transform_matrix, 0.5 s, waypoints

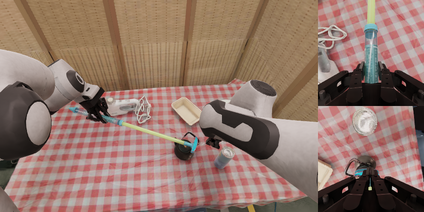R 388 -235 203, 6 19 -98, -95 31 0, 1. L 549 237 136, -11 -42 -90, -95 30 -3, 25. Camera 39 -28 834, 65 0 -76, 1 -100 0
right matrix: -0.300 -0.952 0.064 0.388 -0.934 0.306 0.186 -0.235 -0.197 -0.004 -0.980 0.203; gripper: 0.001
left matrix: -0.287 -0.952 -0.106 0.549 -0.855 0.305 -0.419 0.237 0.431 -0.030 -0.902 0.136; gripper: 0.025

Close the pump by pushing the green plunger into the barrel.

right matrix: -0.312 -0.948 0.069 0.391 -0.927 0.319 0.196 -0.230 -0.208 -0.003 -0.978 0.198; gripper: 0.000
left matrix: -0.289 -0.947 -0.140 0.555 -0.849 0.321 -0.419 0.254 0.442 -0.002 -0.897 0.136; gripper: 0.000
